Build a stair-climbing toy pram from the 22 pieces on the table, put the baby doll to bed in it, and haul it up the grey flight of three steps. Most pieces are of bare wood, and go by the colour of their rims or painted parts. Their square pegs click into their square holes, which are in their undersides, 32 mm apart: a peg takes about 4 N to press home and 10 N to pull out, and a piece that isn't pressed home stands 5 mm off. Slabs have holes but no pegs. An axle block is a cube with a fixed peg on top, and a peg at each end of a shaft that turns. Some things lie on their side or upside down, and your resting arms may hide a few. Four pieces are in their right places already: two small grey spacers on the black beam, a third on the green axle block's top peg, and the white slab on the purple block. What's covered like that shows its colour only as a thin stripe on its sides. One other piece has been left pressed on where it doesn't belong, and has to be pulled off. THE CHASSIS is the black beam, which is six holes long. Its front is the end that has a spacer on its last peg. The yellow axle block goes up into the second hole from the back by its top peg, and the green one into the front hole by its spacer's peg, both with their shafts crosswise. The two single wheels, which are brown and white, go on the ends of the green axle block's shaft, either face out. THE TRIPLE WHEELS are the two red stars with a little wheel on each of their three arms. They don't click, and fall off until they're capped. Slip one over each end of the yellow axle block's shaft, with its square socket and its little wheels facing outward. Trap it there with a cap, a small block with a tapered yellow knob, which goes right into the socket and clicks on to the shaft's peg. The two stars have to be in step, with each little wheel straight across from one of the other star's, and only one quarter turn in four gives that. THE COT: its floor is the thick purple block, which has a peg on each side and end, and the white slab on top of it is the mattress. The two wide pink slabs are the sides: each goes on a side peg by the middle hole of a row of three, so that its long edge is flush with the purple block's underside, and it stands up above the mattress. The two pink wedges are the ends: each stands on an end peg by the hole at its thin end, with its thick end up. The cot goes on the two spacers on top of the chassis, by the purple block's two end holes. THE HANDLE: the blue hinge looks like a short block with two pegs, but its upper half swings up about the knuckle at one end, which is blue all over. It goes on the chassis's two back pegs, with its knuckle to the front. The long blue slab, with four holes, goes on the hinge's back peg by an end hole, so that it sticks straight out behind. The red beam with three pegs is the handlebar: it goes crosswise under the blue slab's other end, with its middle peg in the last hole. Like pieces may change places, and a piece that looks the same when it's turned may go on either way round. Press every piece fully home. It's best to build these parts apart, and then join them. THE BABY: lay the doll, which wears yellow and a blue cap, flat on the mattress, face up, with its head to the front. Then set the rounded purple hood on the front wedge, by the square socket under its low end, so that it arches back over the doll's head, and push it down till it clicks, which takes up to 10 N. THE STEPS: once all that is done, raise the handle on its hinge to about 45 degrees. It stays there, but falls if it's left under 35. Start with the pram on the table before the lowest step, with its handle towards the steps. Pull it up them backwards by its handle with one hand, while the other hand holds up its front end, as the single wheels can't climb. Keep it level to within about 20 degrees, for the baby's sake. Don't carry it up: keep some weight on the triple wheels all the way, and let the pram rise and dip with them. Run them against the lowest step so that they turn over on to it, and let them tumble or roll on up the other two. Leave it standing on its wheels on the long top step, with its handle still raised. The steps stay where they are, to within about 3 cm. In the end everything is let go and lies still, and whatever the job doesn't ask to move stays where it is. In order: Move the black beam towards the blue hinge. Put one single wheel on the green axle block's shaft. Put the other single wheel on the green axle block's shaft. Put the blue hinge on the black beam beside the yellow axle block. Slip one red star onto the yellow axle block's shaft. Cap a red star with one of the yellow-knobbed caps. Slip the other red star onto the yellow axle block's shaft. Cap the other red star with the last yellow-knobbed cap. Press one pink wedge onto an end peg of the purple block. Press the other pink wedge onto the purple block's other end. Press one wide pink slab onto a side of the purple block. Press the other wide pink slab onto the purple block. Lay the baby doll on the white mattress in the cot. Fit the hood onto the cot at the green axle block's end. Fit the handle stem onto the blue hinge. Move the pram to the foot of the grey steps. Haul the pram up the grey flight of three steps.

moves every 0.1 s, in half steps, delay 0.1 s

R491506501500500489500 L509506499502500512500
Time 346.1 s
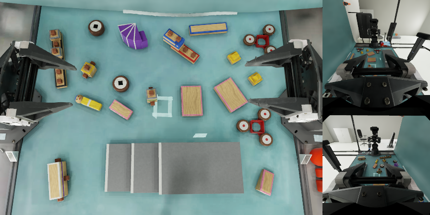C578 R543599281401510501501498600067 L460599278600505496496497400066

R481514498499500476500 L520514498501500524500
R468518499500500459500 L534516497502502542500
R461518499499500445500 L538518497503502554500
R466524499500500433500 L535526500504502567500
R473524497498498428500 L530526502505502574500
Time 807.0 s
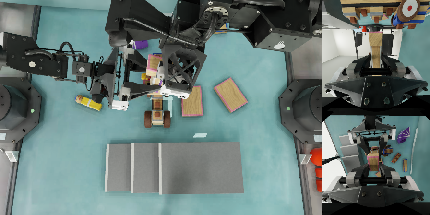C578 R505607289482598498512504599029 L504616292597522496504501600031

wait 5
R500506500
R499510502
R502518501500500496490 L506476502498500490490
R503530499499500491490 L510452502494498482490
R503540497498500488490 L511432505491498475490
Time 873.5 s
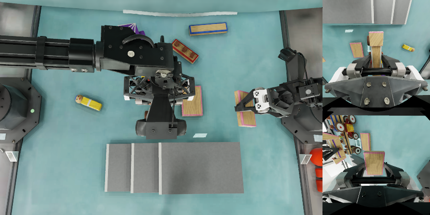C578 R558646278439579493579561505063 L498637284493600493400493501031

R507518505504500491490 L503508508
R506518502504498491490 L503506508
R508520501504498491490 L501506509
R506518501503498493490 L501506507
R506518501503496493490 L502506505
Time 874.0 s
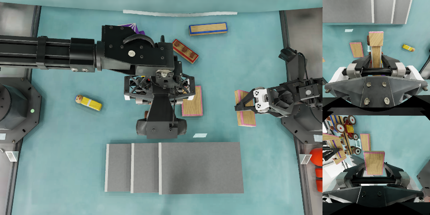C578 R558646278440579495579561504063 L498637284493600493400493500031

R506518502501498492490 L502506505
R506518502501498492490 L501504507
R507520505504498491490 L500506504
R507520505504498491490 L502504505
R507518505504498491490 L502504505
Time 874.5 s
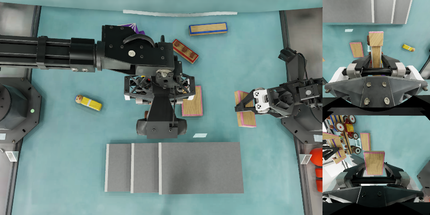C578 R558646278440579494579561505063 L498637284493600493400493500031

R507518505503500493490 L500506504
R507518505503500493490 L500506504
R507518503501498492490 L500504504
R506516502503498493490 L500506504
R507520503502500490490 L500504504
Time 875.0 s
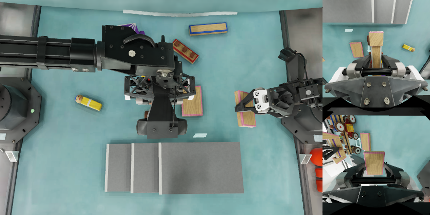C578 R558646277440579494579561505063 L498637284493600493400493500031

R507518505501500492490 L500506504
R506516502503498493490 L500504504
R505518504503498493490 L500504504
R505516504503498493490 L500504504
R505518504503498493490 L500504504
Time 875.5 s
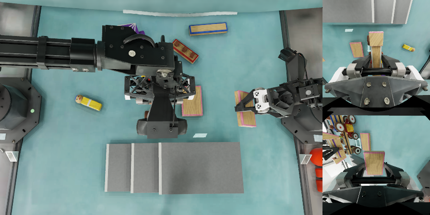C578 R558646277440579494579561504063 L498637284493600493400493500031

R507520505504500491490 L500504504
R507518505504498491490 L501504503
R507518503502498490490 L502506505
R507518503501498492490 L500506504
R505516504503500493490 L500504504
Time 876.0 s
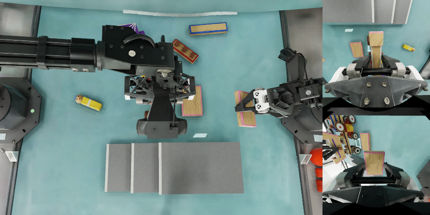C578 R558646277440580493580560505063 L498637284493600493400493500031

R505518504503500493490 L500504504
R505516504503498493490 L500504504
R506518501503498493490 L500504504
R506518502503498493490 L499504506
R506518502503498493490 L500504504
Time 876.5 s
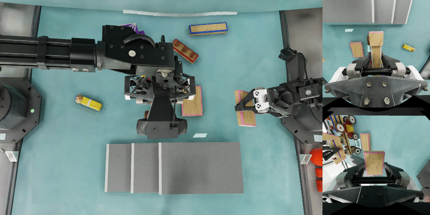C578 R558646278440579494579561504063 L498637284493600493400493500031

R506516501503496493490 L500504504
R506518502501498492490 L502504505
R506518502501498492490 L500504504500496500490
R506518502503498493490 L500504504499494502490
R507518505504498491490 L498506504499498502490
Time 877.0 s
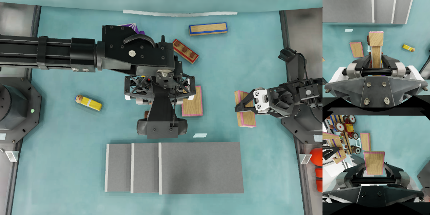C578 R558646277439579494579561504063 L498637284493600493400493499031

R507518505504498491490 L498506504499504502490
R507520503502500490490 L499506502499500502490
R506518502503498493490 L499504502499494502490
R505518504503498493490 L499506502499498502490
R506518502503498493490 L497506503499504502490
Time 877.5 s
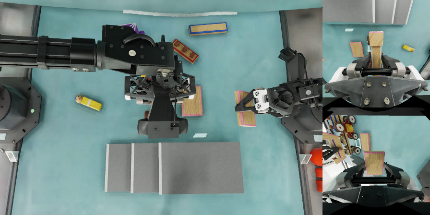C578 R558646278440579494579561505063 L498637284493600493400493498031

R505518504503498493490 L497506503499502502490
R506518502501498492490 L497508501498496504490
R507518503501500492490 L497506503499498502490
R507520505504500491490 L497506503499504502490
R507518505504500491490 L497506503
